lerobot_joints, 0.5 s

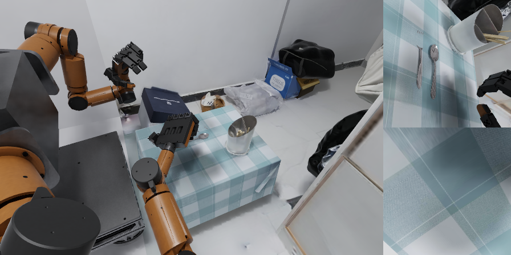R joints 135 -70 25 102 133 41 66, 455 -78 106, 33 9 -94, -91 -24 -34, 25, tips -97 -81 142, -88 -103 144, -63 -119 143, -37 -90 42, -19 -109 34. L joints -81 -101 -108 108 -142 -78 -60, 340 167 305, 29 -82 -50, 59 -26 77, 84, tips -96 67 155, -127 154 153, -103 174 151, -37 90 43, -19 109 35. Camera 223 -673 794, 30 65 -70, 91 -42 0
{"right_j1.pos": 135.4, "right_j2.pos": -69.9, "right_j3.pos": 24.9, "right_j4.pos": 101.9, "right_j5.pos": 132.7, "right_j6.pos": 41.3, "right_j7.pos": 66.1, "right_grip.pos": 17, "right_thumb_x.pos": -96.5, "right_thumb_y.pos": -80.9, "right_thumb_z.pos": 141.9, "right_index_x.pos": -88.2, "right_index_y.pos": -103.4, "right_index_z.pos": 144.0, "right_middle_x.pos": -63.0, "right_middle_y.pos": -118.8, "right_middle_z.pos": 143.1, "right_ring_x.pos": -37.2, "right_ring_y.pos": -90.2, "right_ring_z.pos": 42.1, "right_little_x.pos": -19.0, "right_little_y.pos": -108.8, "right_little_z.pos": 34.2, "left_j1.pos": -81.1, "left_j2.pos": -100.6, "left_j3.pos": -108.2, "left_j4.pos": 107.9, "left_j5.pos": -141.9, "left_j6.pos": -77.7, "left_j7.pos": -59.9, "left_grip.pos": 56, "left_thumb_x.pos": -95.5, "left_thumb_y.pos": 66.9, "left_thumb_z.pos": 155.0, "left_index_x.pos": -126.9, "left_index_y.pos": 153.8, "left_index_z.pos": 152.5, "left_middle_x.pos": -103.0, "left_middle_y.pos": 174.3, "left_middle_z.pos": 150.7, "left_ring_x.pos": -36.6, "left_ring_y.pos": 90.4, "left_ring_z.pos": 42.9, "left_little_x.pos": -18.8, "left_little_y.pos": 109.4, "left_little_z.pos": 34.6}

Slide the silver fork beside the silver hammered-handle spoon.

{"right_j1.pos": 134.9, "right_j2.pos": -69.2, "right_j3.pos": 25.1, "right_j4.pos": 103.2, "right_j5.pos": 132.8, "right_j6.pos": 41.6, "right_j7.pos": 65.7, "right_grip.pos": 16, "right_thumb_x.pos": -97.0, "right_thumb_y.pos": -81.3, "right_thumb_z.pos": 141.5, "right_index_x.pos": -88.4, "right_index_y.pos": -103.6, "right_index_z.pos": 144.0, "right_middle_x.pos": -63.1, "right_middle_y.pos": -119.0, "right_middle_z.pos": 143.1, "right_ring_x.pos": -37.1, "right_ring_y.pos": -90.2, "right_ring_z.pos": 42.3, "right_little_x.pos": -19.1, "right_little_y.pos": -109.2, "right_little_z.pos": 34.7, "left_j1.pos": -81.1, "left_j2.pos": -100.6, "left_j3.pos": -108.2, "left_j4.pos": 107.9, "left_j5.pos": -141.9, "left_j6.pos": -77.7, "left_j7.pos": -59.9, "left_grip.pos": 56, "left_thumb_x.pos": -95.5, "left_thumb_y.pos": 66.9, "left_thumb_z.pos": 155.0, "left_index_x.pos": -127.2, "left_index_y.pos": 154.2, "left_index_z.pos": 152.4, "left_middle_x.pos": -103.6, "left_middle_y.pos": 175.0, "left_middle_z.pos": 150.5, "left_ring_x.pos": -36.6, "left_ring_y.pos": 90.4, "left_ring_z.pos": 43.0, "left_little_x.pos": -18.8, "left_little_y.pos": 109.4, "left_little_z.pos": 34.8}
